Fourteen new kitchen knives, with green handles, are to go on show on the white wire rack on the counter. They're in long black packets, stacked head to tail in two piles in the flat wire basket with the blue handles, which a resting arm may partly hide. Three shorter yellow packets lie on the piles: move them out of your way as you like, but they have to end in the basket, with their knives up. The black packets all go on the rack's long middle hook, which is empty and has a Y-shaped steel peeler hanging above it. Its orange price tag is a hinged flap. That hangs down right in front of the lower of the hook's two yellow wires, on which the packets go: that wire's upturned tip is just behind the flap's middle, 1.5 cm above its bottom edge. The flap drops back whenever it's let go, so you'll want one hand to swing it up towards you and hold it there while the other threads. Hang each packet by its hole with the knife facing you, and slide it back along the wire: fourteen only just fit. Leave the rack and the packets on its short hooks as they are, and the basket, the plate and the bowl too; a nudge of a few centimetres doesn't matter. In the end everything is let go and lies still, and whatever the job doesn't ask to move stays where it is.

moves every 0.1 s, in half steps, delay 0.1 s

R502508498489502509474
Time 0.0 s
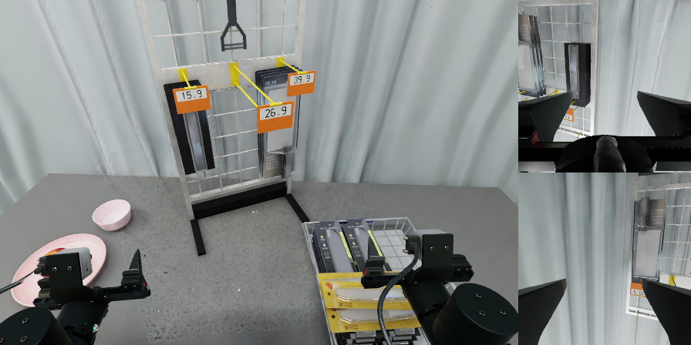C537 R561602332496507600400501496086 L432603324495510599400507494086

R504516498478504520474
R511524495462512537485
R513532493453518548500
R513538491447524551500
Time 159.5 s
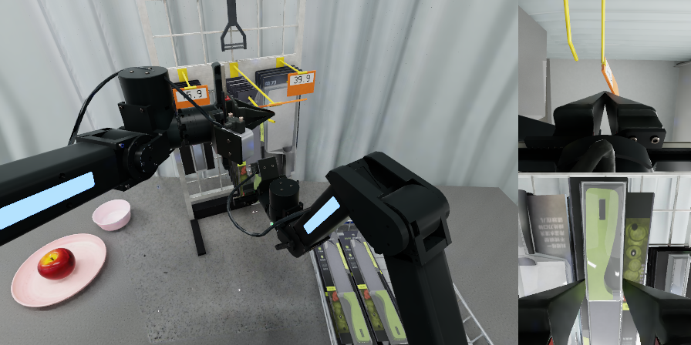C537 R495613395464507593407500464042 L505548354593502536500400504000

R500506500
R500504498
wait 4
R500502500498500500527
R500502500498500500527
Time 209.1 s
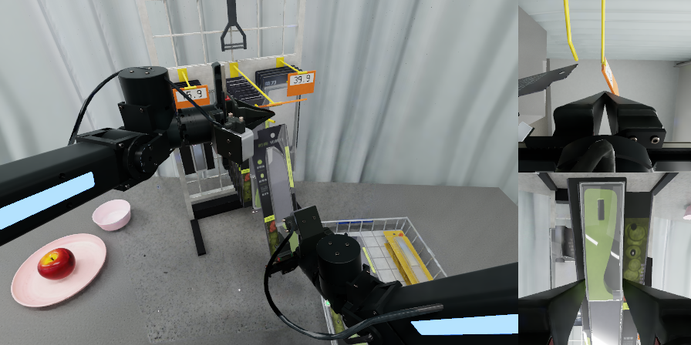C537 R513613346463527589408503461041 L505548354593502536500400504000

R501470508507504509490
R499472506507504509490
R499472506509504509490
R499478506507502507490
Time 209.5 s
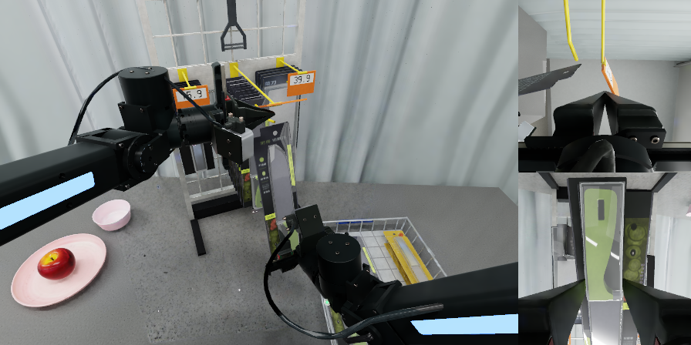C537 R513612346464525590408502462041 L505548354593502536500400504000

R500486504504502504490
R500494502
hold
hold
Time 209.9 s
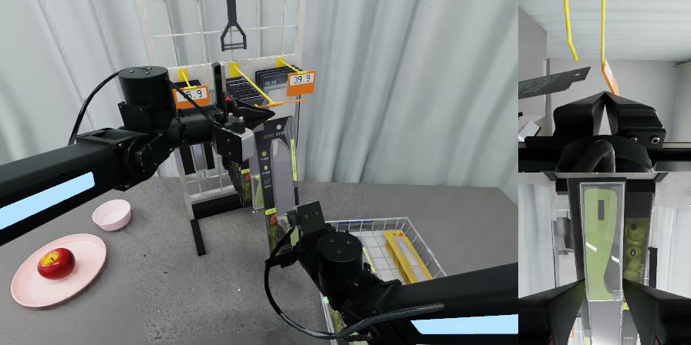C537 R513610347464522591407501463041 L505548354593502536500400504000

hold
R497498508
R495496516
R494498520
R492502519
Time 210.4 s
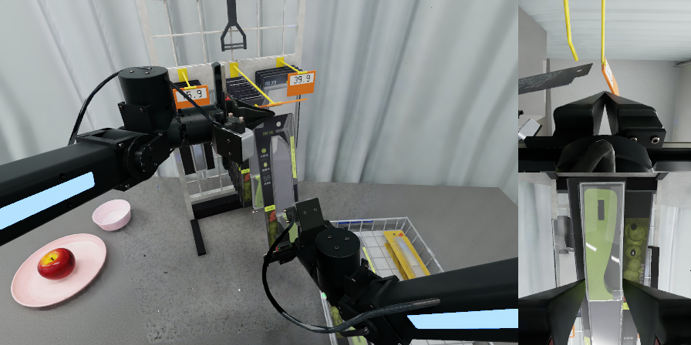C537 R513609349465522591407501464041 L505548354593502536500400504000

R490504519
R488502519
R490502519
R490504519
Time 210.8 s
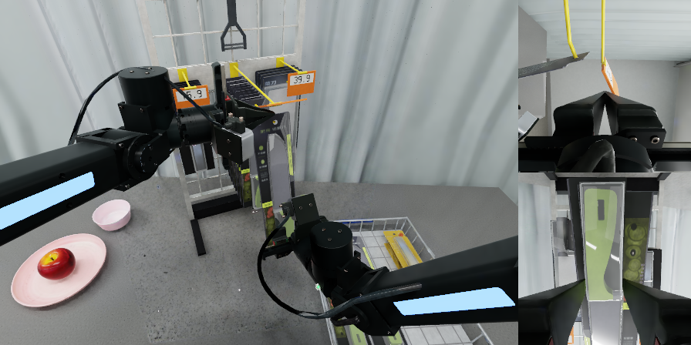C537 R512610353465523591407500464041 L505548354593502536500400504000

R490504519
R490504519
R490502521
R490502521
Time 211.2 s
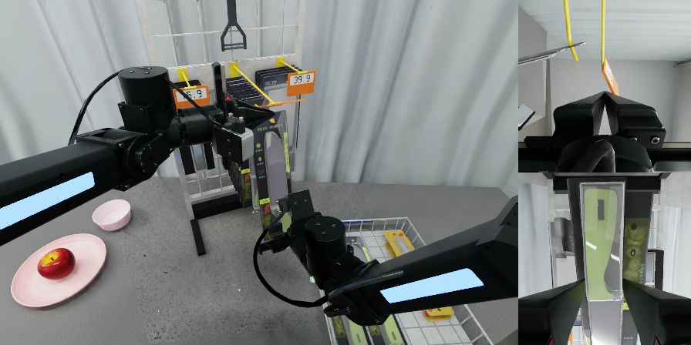C537 R510611356465523591407500464041 L505548354593502536500400504000

R493500513
R498498504
hold
hold
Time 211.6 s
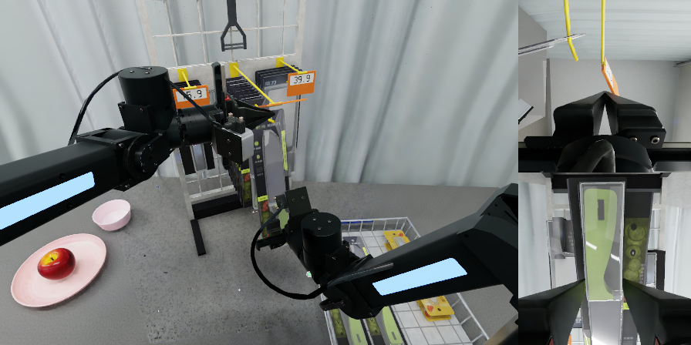C537 R509611358465523591407500464041 L505548354593502536500400504000

R490500519506498501490
R484502541510498503490
R469504573516498505490
R461502599521498508490
R464502587520498506490
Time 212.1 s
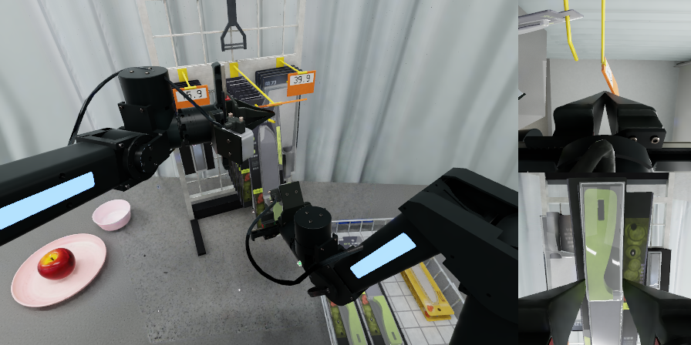C537 R505612369465516592407500464041 L505548354593502536500400504000

R474502566518498506490
R485500533510498503490
R495502512
hold
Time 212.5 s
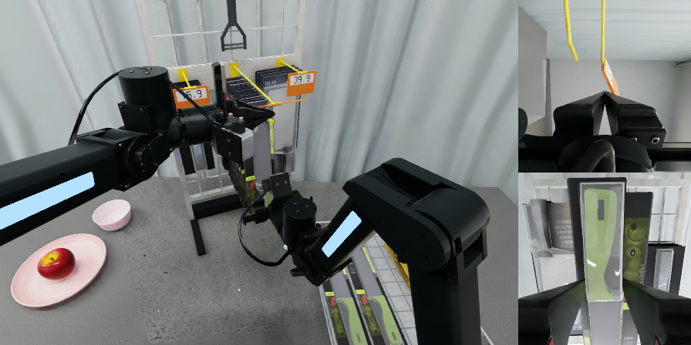C537 R501613380464507593407500464041 L505548354593502536500400504000

hold
R498504500
R498504500
hold
hold
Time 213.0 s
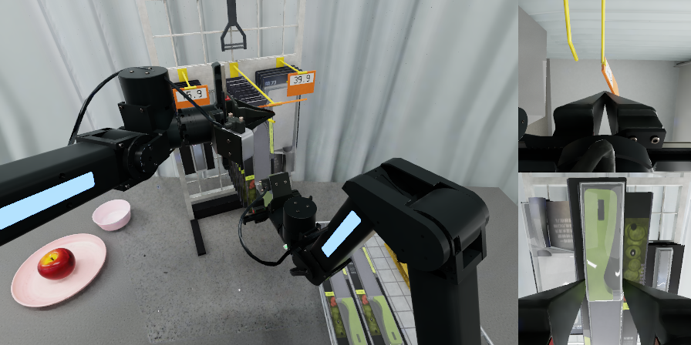C537 R501613380464507593407500463041 L505548354593502536500400504000

hold
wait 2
R500500500500500500527
R500500500500500500527
R500500500500500500523
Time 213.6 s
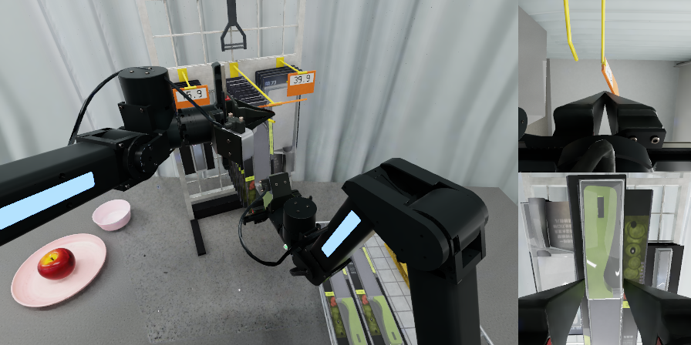C537 R501612380463506593407500463053 L505548354593502536500400504000

R500508498498500498506
R500508498
R500508498
R500508498
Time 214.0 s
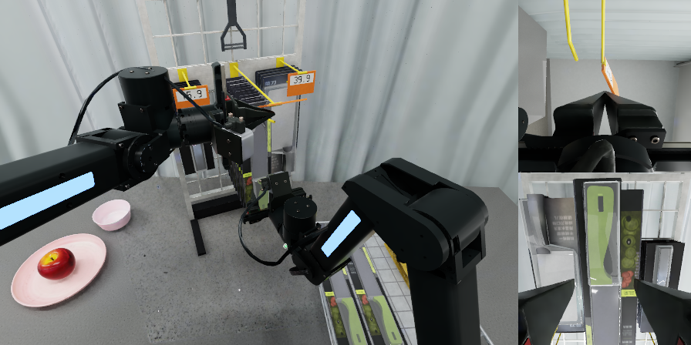C537 R501612380463505593407501463067 L505548354593502536500400504000

R511504473
R523500446496500500500
R547510430481504490500
R565524430464508481500
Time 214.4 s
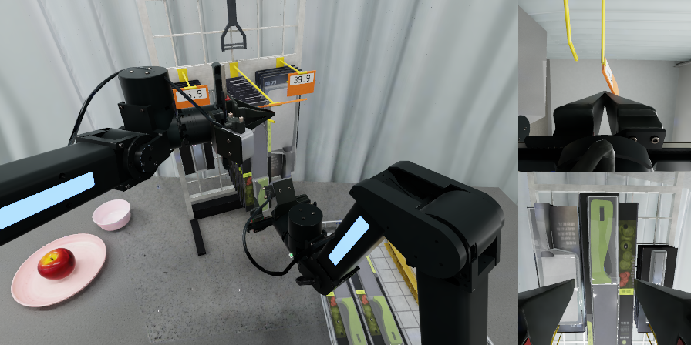C537 R504614373463510592407502463067 L505548354593502536500400504000

R574550438450512475500
R573564448442512473500
R573570450438514474500
R573566448438514478500
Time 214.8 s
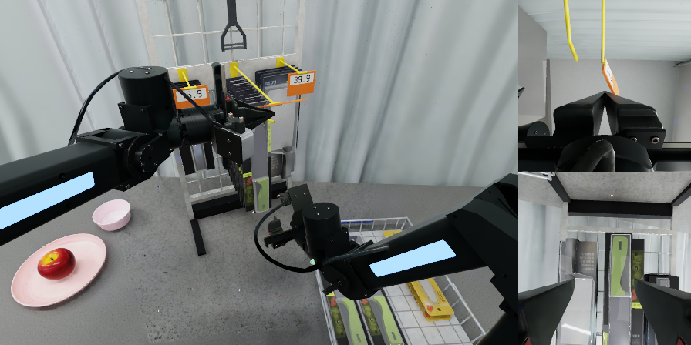C537 R517620362472542587406505467067 L505548354593502536500400504000

R578566443433514482500
R582566437427516481500
R591572428417520484500
R598576419411522486500
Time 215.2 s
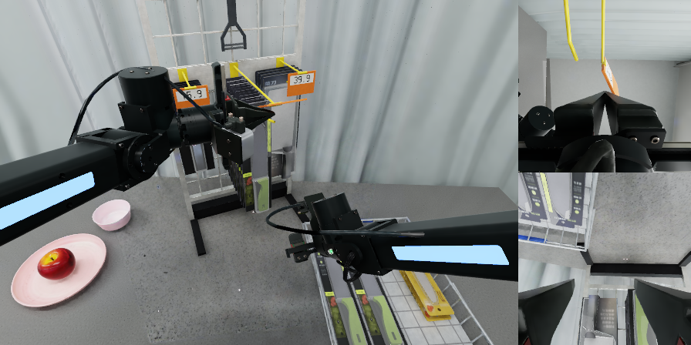C537 R532633352488577562403505475067 L505548354593502536500400504000

R600586415406526491500
R594590414408526496500
R566610436434518498500
R538624457458510500500
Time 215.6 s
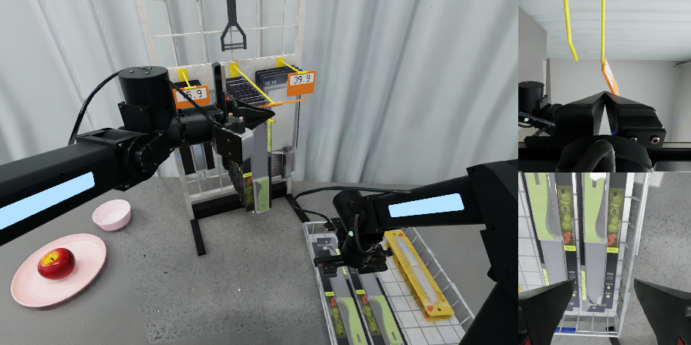C537 R550650338499599511400500491067 L505548354593502536500400504000

R513612485484504501500
R504594500
R499552508
R499518506
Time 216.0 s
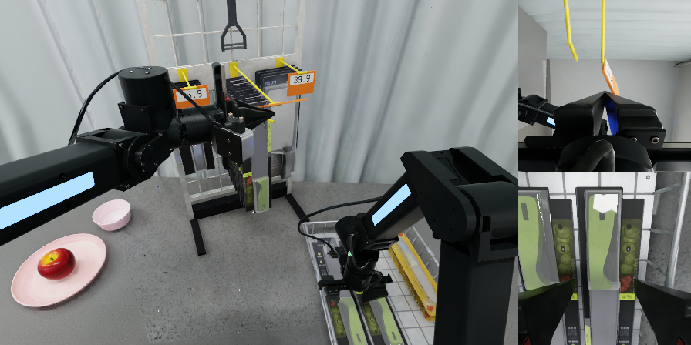C537 R554670334499600498400499494067 L505548354593502536500400504000

R500500504
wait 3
R500506498
R502512498
R502510498
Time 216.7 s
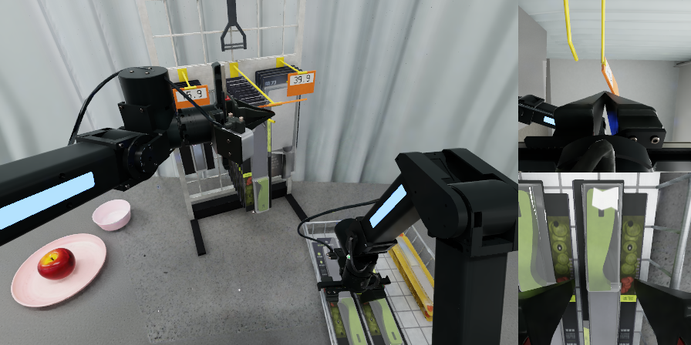C537 R553672334499600499400499494067 L505548354593502536500400504000

R502510500
R502512500
R502510500
R502510500
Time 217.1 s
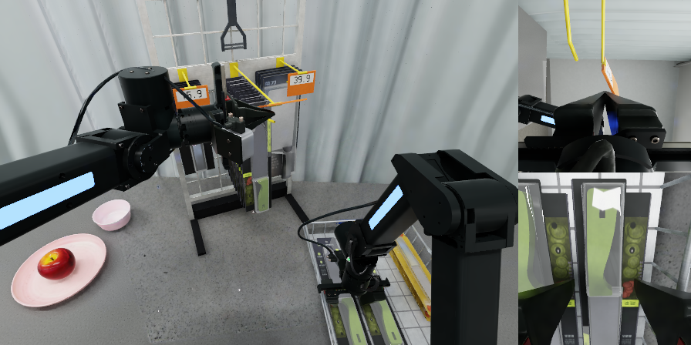C537 R554674334499600499400499494067 L505548354593502536500400504000

R502512500
R500510498
R500504498
hold
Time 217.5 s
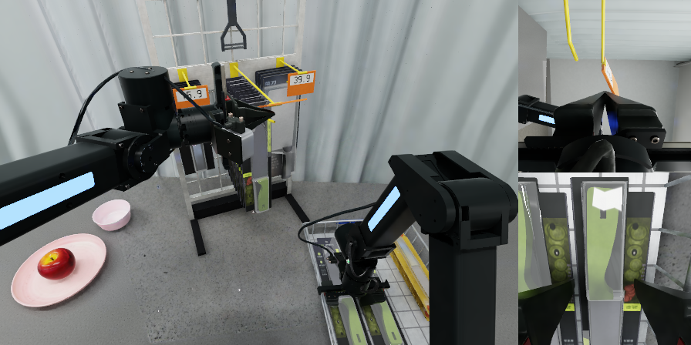C537 R554675334499600499400499494067 L505548354593502536500400504000

hold
hold
R500502500500498500460
R500500500500498500460
R500500500500500500460
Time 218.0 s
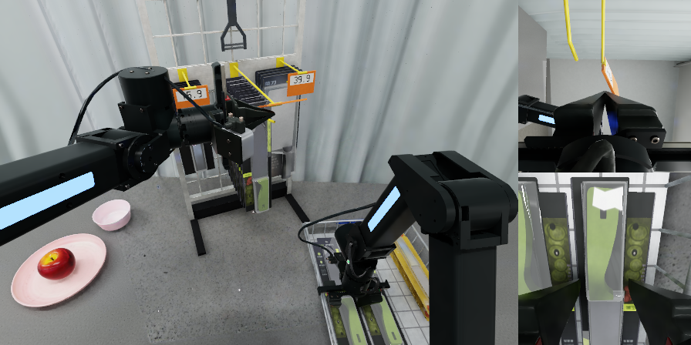C537 R554676334499600499400499494048 L505548354593502536500400504000

R500500500500500500460
R500500500500500500460
R500500500500500500460
hold
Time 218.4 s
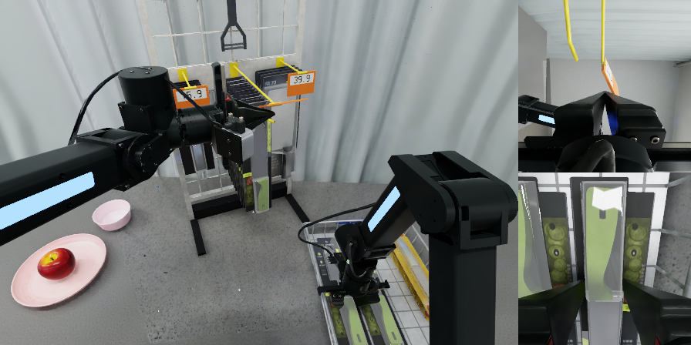C537 R554676334499600499400499493042 L505548354593502536500400504000

hold
R500472500
R500442500
R498394502504500500490
R496364504506498501490
R475358510530494503490
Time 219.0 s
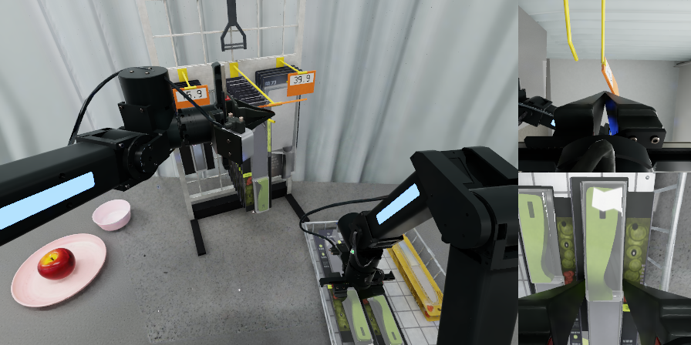C537 R554662334499600501400499493042 L505548354593502536500400504000

R457364512552492503490
R438382520574490509490
R435396532587492516490
R430398540594494527490
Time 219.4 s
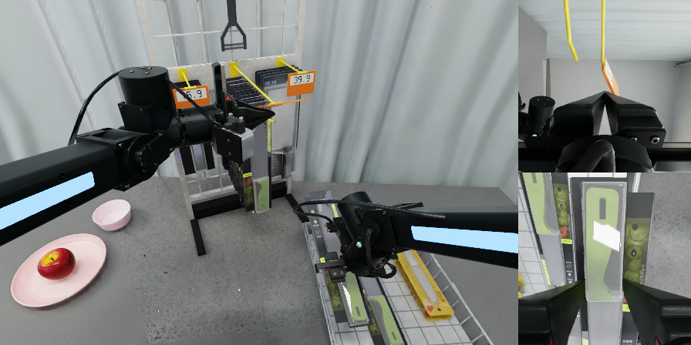C537 R545639336493594534401499485042 L505548354593502536500400504000

R426390545597494533490
R426390545591494538490
R430390544585494540490
R426398541573492533490
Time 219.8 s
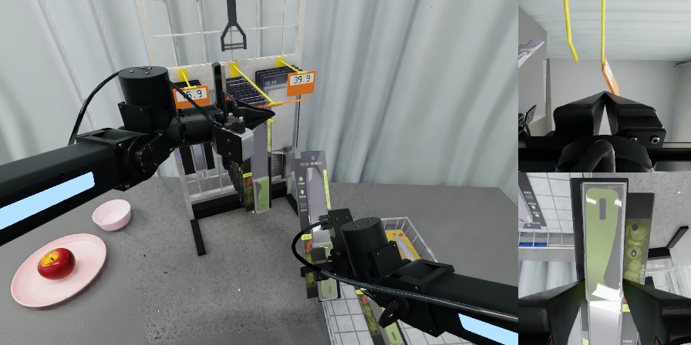C537 R532624340475561576404491475042 L505548354593502536500400504000

R420406539568490522490
R420428535556490503490
R423444533547492488490
R454456524531496491490
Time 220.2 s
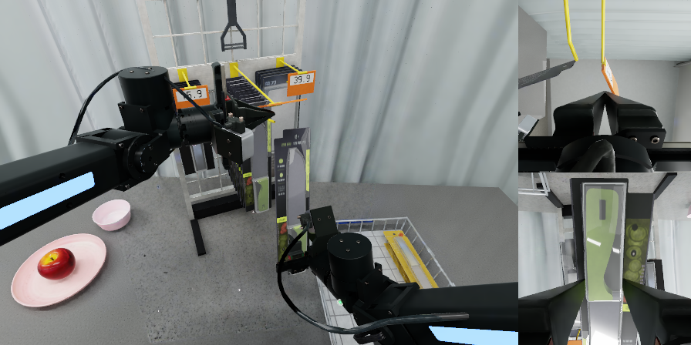C537 R517615346464531588407495464042 L505548354593502536500400504000

R483462514520500502490
R497470510512502505490
R497476508508502505490
R497478506506502505490
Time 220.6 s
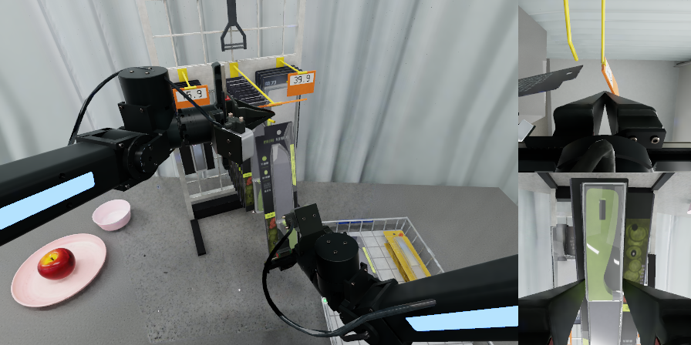C537 R513613347464525590407501462042 L505548354593502536500400504000

R497478506506502505490
R497482506506502505490
R498490504
R498492502
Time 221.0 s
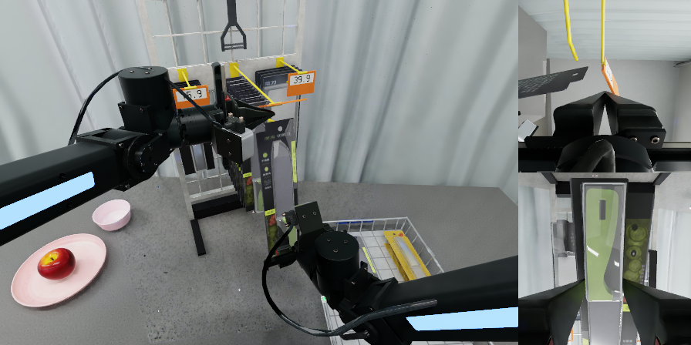C537 R513611348464523591407501463042 L505548354593502536500400504000

hold
hold
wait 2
R497498508
R493498515
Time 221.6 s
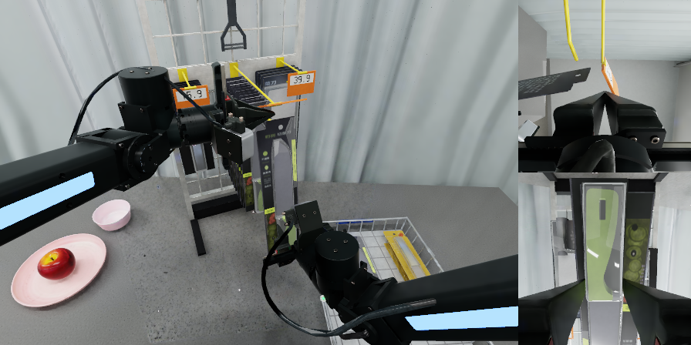C537 R512610348464522591407501463042 L505548354593502536500400504000

R490500521
R490502521
R490502519
R490502519
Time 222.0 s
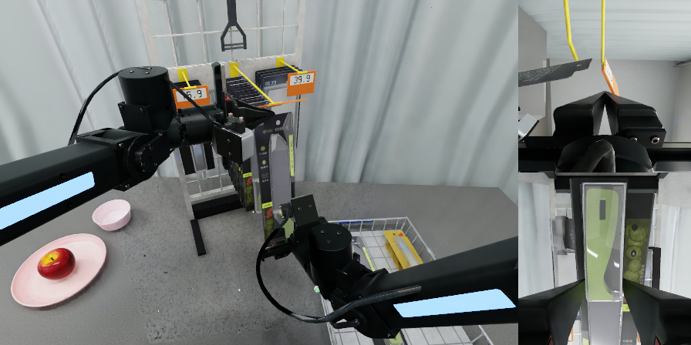C537 R511610352465522591407500464042 L505548354593502536500400504000

R490504519
R490508521
R490510521
R490508519
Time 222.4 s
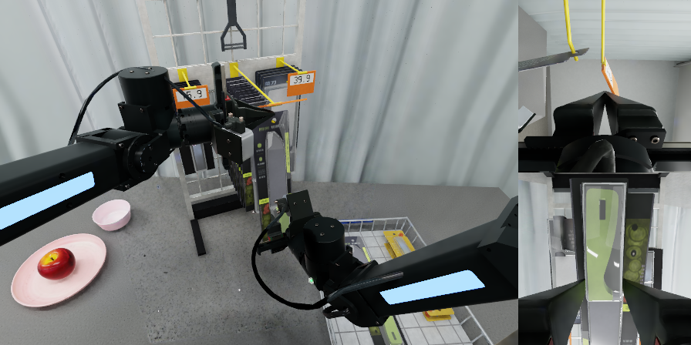C537 R510610356465522591407500464042 L505548354593502536500400504000

R490504519
R490502521
R493502513
R498504504
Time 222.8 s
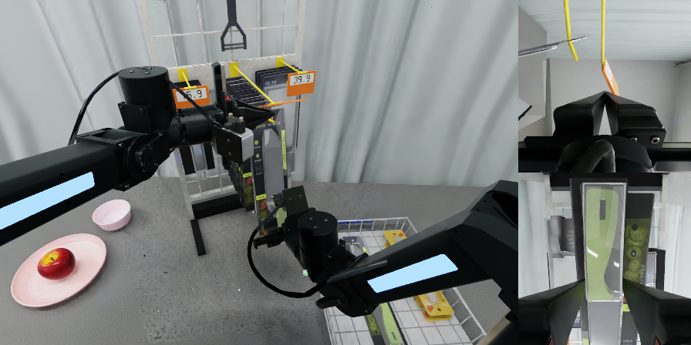C537 R508611360465522591407500464042 L505548354593502536500400504000

R498504500
R498504500
R498504500
R498504500
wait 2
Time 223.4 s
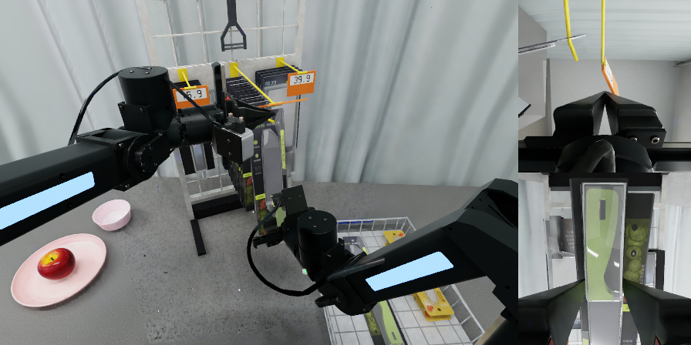C537 R508611360465522591407500464042 L505548354593502536500400504000

hold
hold
R489504529506500503490
R479506558514500505490
R471504578518500506490
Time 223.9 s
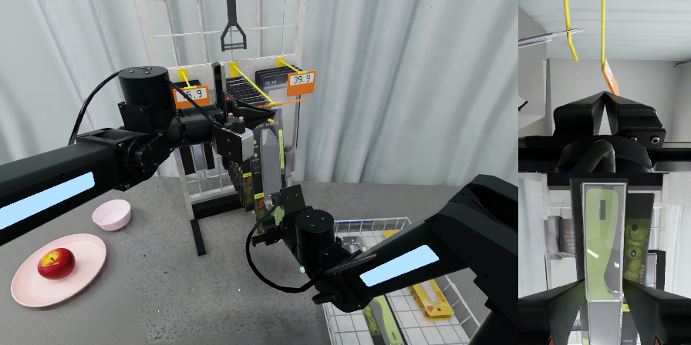C537 R506612364464520591407500464042 L505548354593502536500400504000

R466502581519498508490
R479502550514498505490
R493500515506498503490
hold
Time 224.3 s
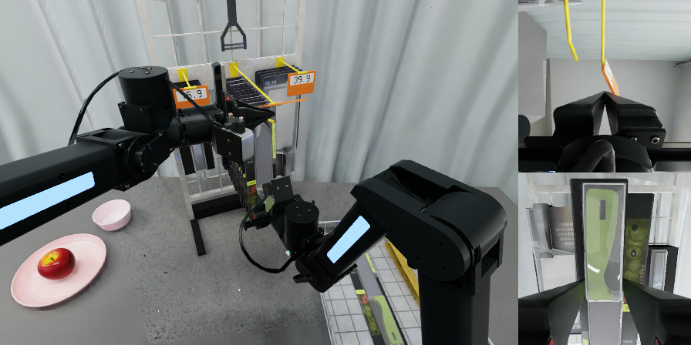C537 R502613376464510593407500463042 L505548354593502536500400504000

hold
hold
R500500500500500500527
R500500500500500500527
R500500500500500500523
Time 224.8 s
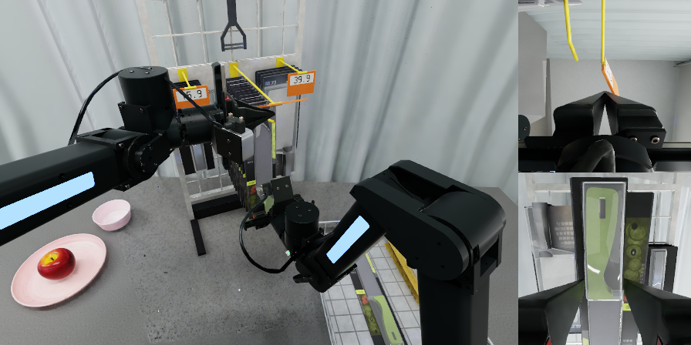C537 R502613376463509593407500463053 L505548354593502536500400504000

R500506500498500498505
R500508498
R500506498
R500506498
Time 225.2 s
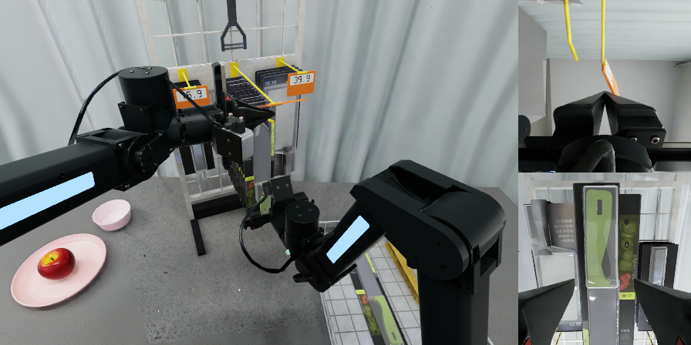C537 R502612376463508593407500463067 L505548354593501536500400504000

R510502475
R521498450
R552510436485508487500
R580526437470514475500
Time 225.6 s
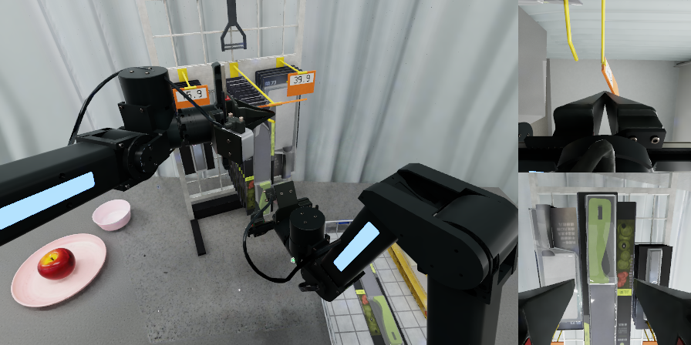C537 R504613370463512592407501463067 L505548354593501536500400504000

R593546450459518468500
R594562458451518465500
R594566460447518467500
R596566459445518469500
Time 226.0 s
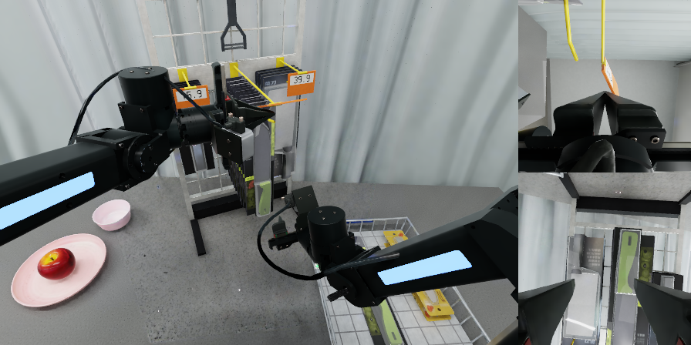C537 R520619361476539589405510470067 L505548354593501536500400504000

R601564455440518474500
R603564451436518478500
R609566446429518483500
R614568440425520487500
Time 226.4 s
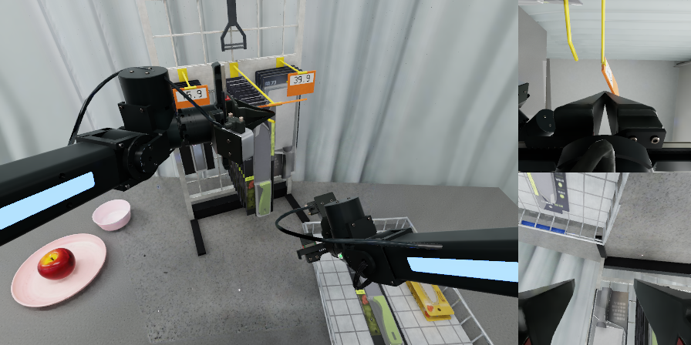C537 R540630353495572569404515478067 L505548354593501536500400504000

R616568438422520495500
R612566436422520501500
R606572439427518509500
R598578441430518514500
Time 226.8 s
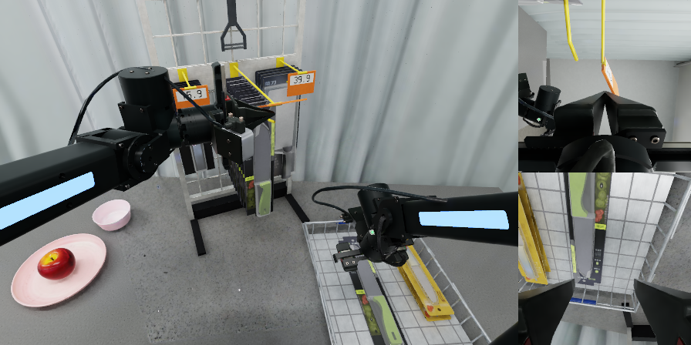C537 R562643343504596528401508487067 L505548354593501536500400504000

R564600456453512512500
R535618473473506510500
R509608491489500505500
R504592500
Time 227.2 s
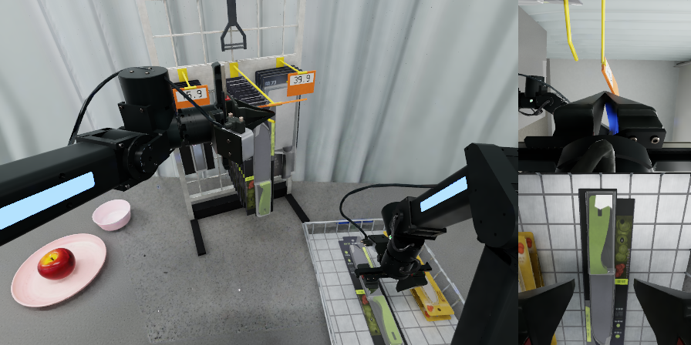C537 R574662335499600498400499494067 L505548354593501536500400504000

R500550504
R500518502
hold
hold
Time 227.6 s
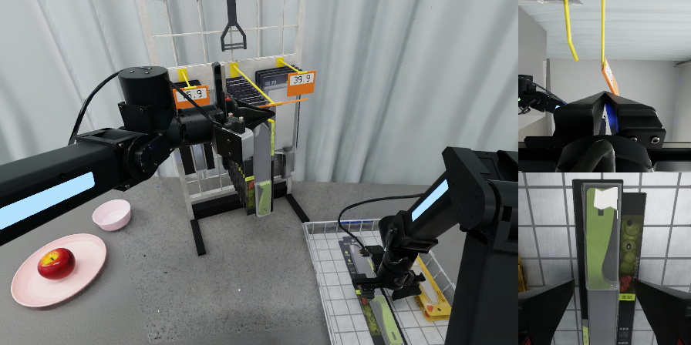C537 R574671336499600499400499494067 L505548354593501536500400504000

R498502496
R498502496
R498502496
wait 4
R500506500
R500512500
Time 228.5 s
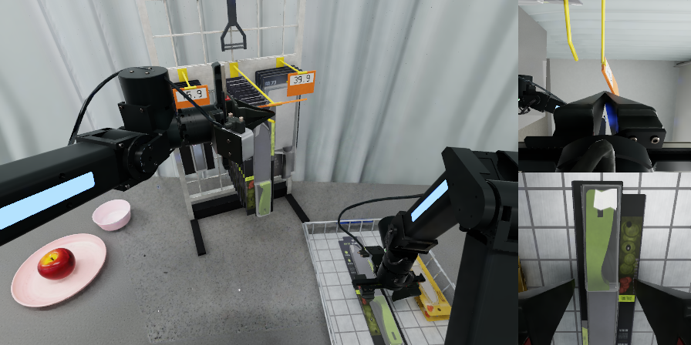C537 R574671335499600498400499494067 L505548354593501536500400504000

R502510500
R502510500
R502512500
R502508500
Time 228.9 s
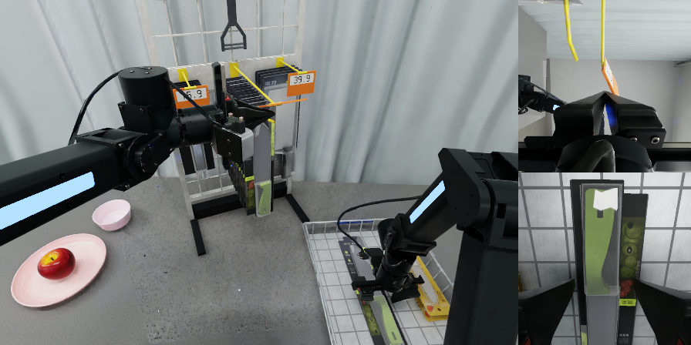C537 R574673335499600498400499494067 L505548354593501536500400504000

R502508500
R502512502
R502510500
R502504500
